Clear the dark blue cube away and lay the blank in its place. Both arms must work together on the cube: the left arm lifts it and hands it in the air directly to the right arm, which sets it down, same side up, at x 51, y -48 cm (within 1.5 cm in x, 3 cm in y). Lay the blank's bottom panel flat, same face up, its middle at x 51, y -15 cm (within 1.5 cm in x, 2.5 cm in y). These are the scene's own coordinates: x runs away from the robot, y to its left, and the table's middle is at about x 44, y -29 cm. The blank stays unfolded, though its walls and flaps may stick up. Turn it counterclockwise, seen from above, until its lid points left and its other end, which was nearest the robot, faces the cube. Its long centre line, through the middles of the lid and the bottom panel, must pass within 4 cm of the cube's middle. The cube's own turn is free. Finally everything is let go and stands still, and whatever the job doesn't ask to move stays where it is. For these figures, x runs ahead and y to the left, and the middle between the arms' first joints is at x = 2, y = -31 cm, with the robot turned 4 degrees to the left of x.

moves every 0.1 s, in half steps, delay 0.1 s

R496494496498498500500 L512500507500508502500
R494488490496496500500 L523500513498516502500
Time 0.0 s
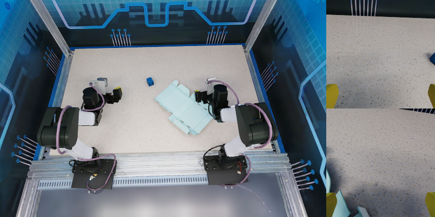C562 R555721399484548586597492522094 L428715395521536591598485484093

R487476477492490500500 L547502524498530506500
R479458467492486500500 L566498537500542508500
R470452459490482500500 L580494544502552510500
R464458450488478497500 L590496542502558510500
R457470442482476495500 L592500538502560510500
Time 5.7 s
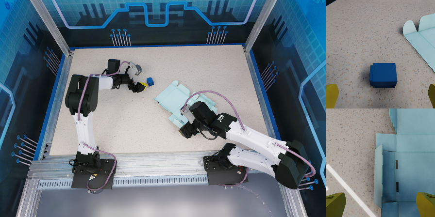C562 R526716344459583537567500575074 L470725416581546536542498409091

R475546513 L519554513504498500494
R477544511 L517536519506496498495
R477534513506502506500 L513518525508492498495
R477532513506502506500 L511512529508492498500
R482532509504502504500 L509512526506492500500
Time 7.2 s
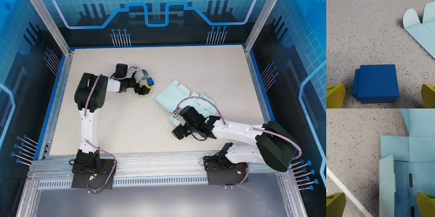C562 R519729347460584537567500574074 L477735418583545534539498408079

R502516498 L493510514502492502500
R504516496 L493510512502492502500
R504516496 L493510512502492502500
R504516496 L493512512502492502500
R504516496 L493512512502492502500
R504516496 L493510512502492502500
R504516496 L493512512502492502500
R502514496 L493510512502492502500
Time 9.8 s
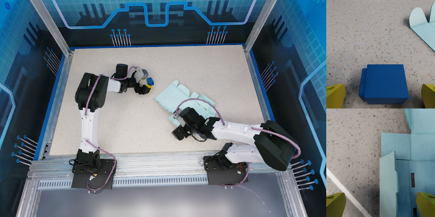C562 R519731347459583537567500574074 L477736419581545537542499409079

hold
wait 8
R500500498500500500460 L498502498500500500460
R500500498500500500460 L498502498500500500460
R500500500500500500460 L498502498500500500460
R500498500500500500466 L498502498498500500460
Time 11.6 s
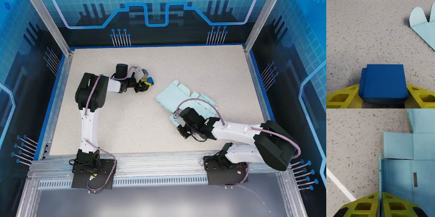C562 R519731347459583537567500574002 L477736420581545538543499410040

L500504496
L500502496
L498504496
L498502498
L498504496
L500504496
L498502496
L498502498
L498504496
L500502496
L500504496
L498502498
L498502498
L496480496
L496458494
L489432487498496500490
L481404479500492500490
L477380477500488500490
L467372472504484500490
L457382470502480500490
L450404462498480500490
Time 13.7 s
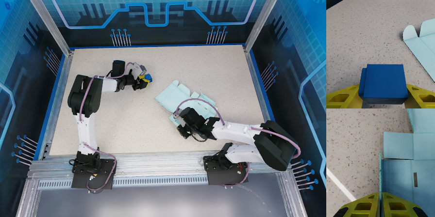C562 R519731347460584537567500574002 L475724417580545541546499411040

L440420459496478500490
L434428453496478500490
L434432451498478502490
R490498508502496500499 L432434447498478502490
R479496515502494500499 L430440445500478500490
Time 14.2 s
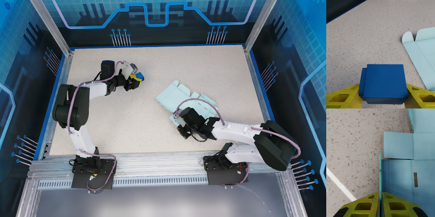C562 R519731347460584537567500574002 L465711409574545550557499418040

R471496521502492502499 L429448441500478500490
R453496532500484502499 L425458439498478500490
R438496541502478502499 L425464437498480500490
R426492549502472504499 L427470435498480500490
R416490552504468506499 L427480433498480500490
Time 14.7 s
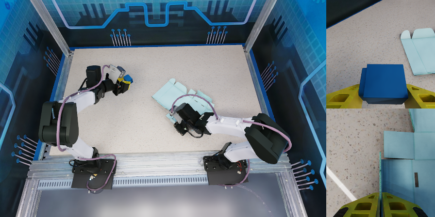C562 R515731350461585535566499575002 L452704399566545560567499426040

R414490552504466508499 L431486431500482500490
R414492552504466508499 L431490431500482500490
R412494550504464508499 L443492437500486500490
R412498550504464506499 L455494444500490500490
R412500550502464506499 L464496448502496500490
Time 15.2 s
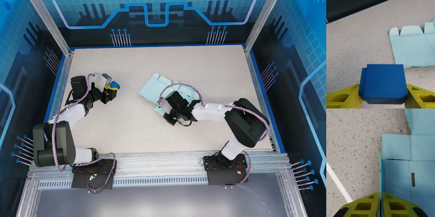C562 R501730361456585529554500584002 L436703388556546570579499438040

R416506548500464504499 L476498455502500500490
R422510544498462502499 L486494463
R432516535496464500499 L495490470502504500490
R435520531494464498499 L501490474504506500490
R435524529494464498499 L505490476504506500490
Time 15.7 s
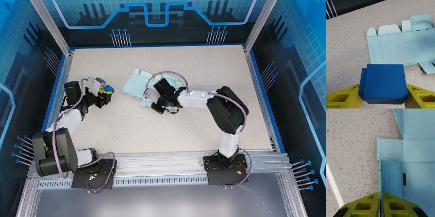C562 R483727375448582523538498592002 L429704383551546573582498443040

R445526522494468498499 L507490480504506500490
R445530524492468496499 L507486484504506500490
R443532525490468496499 L507486484504506500490
R455532518492472496499 L507486484504506500490
R459534514490472496499 L507484484504506500490
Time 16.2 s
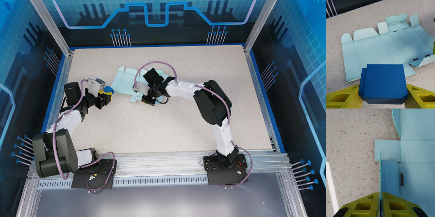C562 R469726385445582516524497597002 L429705382551546572582498443040

R466538508490472494499 L507486484504506500490
R465536510490476496499 L507486484504506500490
R472540507490476496499 L507484484504506500490
R478542501488478495499 L507484484504506500490
R478540503488480495499 L507484484504506500490
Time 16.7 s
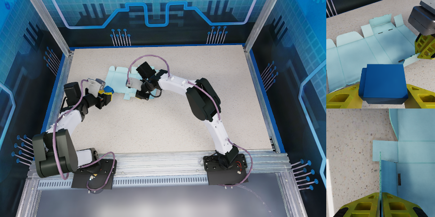C562 R461725390444582510514497599002 L429705382551547572582498443040

R482542499488482495499 L507484486504506500490
R490542492488484495499 L507484486506506500490
R494542490490486498499 L507486488504506500490
R494542492490486498499 L504492490504506500490
R488542495490486498499 L504492490
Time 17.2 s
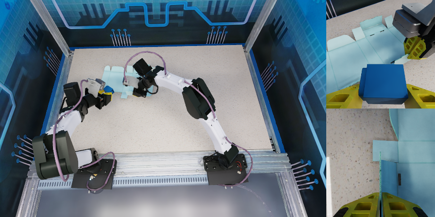C562 R458725392444583507509497600002 L430704381552546572582498443040

R486542497490486498499 L502492490
R490542496490488498499 L502492490
R494544492488488497499 L502492490
R496542490490490498499 L504492490
R499542488490490498499 L504494490
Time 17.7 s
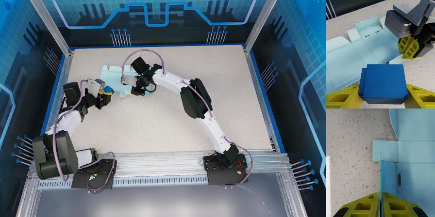C562 R455726394444583505505497600002 L430703381552546572582499442040

R501542488490492498499 L504494492
R501542488490492498499 L502498492
R501542488490492498499 L502498492
R501542488490492498499 L502498492
R501542488490492498499 L502498492
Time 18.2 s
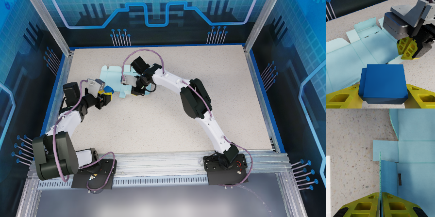C562 R455726394444583505505497600002 L430703381552545572581499442040

R499542488490492498499 L502498492
R499542488490492500499 L502498494
R498542490490492500499 L502498496
R501544488490492500499
R499544488490492500499
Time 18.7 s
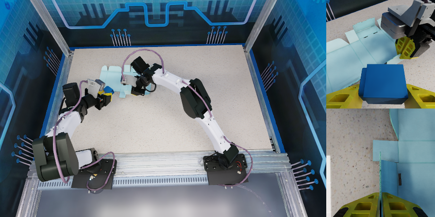C562 R455725394444583505505497600002 L430703380553545572581499441040

R499544488490492498499
R500500500500500500499
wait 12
R500514496496498500499
R500534492492494500499
R501546488490492498499
R501544488490492500499
R501544488490492498499
R500542490492494498499
R500542490492494498499
R500540490492494498499
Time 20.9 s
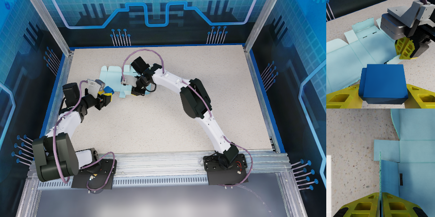C562 R455726394444583504504498600002 L430703380553545572581499441040

R500540490492494498499
R500540490492494498499
R500540490492494498499
R500540490492494498499
R500534492492496498499
R500522496
R500504500
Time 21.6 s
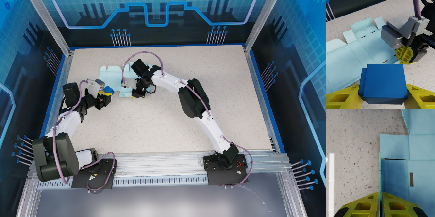C562 R455730393445584500502501600002 L430703380553545572581499441040

R500494500
R500492500
R498492500
R500492500
R500492500
R500492500
R498492500
R498492500
R500492502
R498492500500500502540
R498492500500500502540
R500492500500500502527
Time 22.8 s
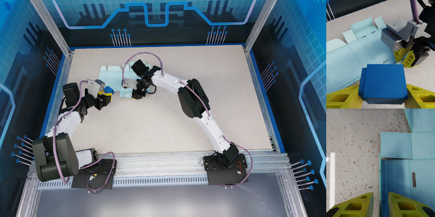C562 R455732393445584499501502600015 L430703380553545572581499441040

R500492500
R500494502
R500494502
R500494500
R504474500502500502521
R508454498502500500521
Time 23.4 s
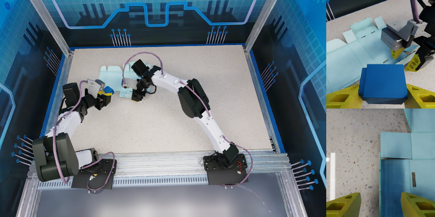C562 R455732393445584499501502600047 L430703380553545572581499441040

R516430497501494512527
R520402493501488526516
R529380489502484538515 L518502499498502500490
R527360489506480548507 L536502498498506500490
R521354487509478556500 L556504497500520500490
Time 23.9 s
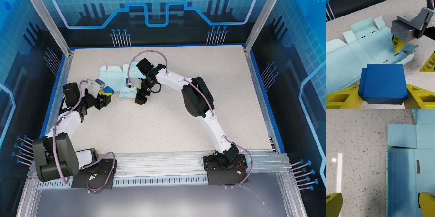C562 R461728391441580492498508600082 L431702380554545571580499440040

R519360479509474558500 L568506497498532500490
R526378467505474556500 L570510501498540500490
R532390459505472556500 L576508503498546500490
R530412457506476552500 L580502506502552500490
R522426459508478546500 L584498506504554500490
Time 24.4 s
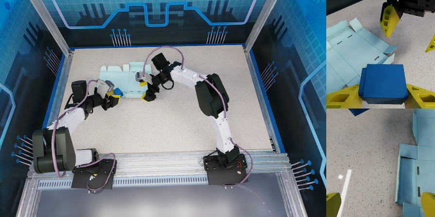C562 R469715388424563484486509599084 L441704379566546560568498427040

R507438468510484539500 L584500506502554500490
R499442478511486531500 L584504504500554500490
R495442488511490525500 L578506502500552498490
R494442494513494519500 L570510499498548498490
R496448496511496515500 L560512497496542498490
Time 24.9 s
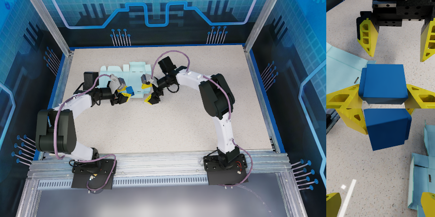C562 R472713382417550476477509597084 L456704381581545538542500409040

R498450494511498513500 L550510494496528498490
R500452494510498510500 L544510494496518498490
R500452494510498510500 L538510494494512498490
R500450496510498510500 L534510500494508500490
R500450496510498510500 L530510505494506500490
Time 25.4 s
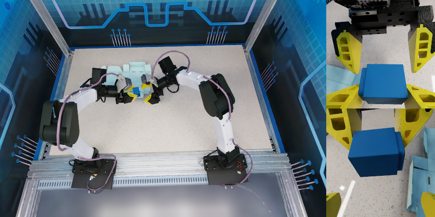C562 R472712382416548476477508597084 L464705381586545524527501404040

R500450496510498510500 L530508511
R500452496510498510500 L529508515
R500452496510498510500 L525508515
R500456496508498508500 L519506517
R500466496506500506500 L513506517
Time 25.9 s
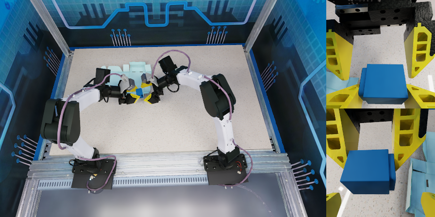C562 R472710382415547476476506597084 L468705380587545521523499403040

R500472496506500506500 L511506517
R500472496506500506500 L511508517
R500472496506500506500 L511508517
R500470498506500506500 L511508517
R500468498506500506500 L511508517
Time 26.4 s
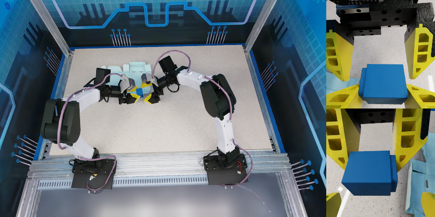C562 R472710382415547476476505597084 L468705380587544521524499403040

R500468496504500506500 L511506517
R500468496504500506500 L507506512
R500468496504500506500 L504502508
R500468498506500504500 L502502506
R500470498504500504500 L502502506
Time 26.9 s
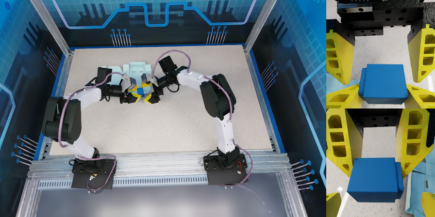C562 R472710382415547476476505597084 L469706381587545520524498403040

R500472498504500504500 L502502506
R500480498 L502502506
R500482498 L502502506
R500482498 L502502504
R500482498
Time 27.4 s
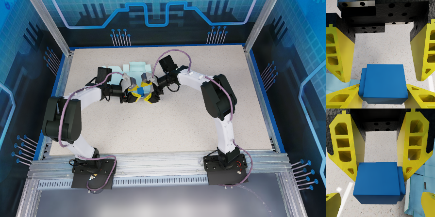C562 R472708382415546477476504597084 L469706382587545521524499403040

R500482498
R500484498
R500488498
hold
hold
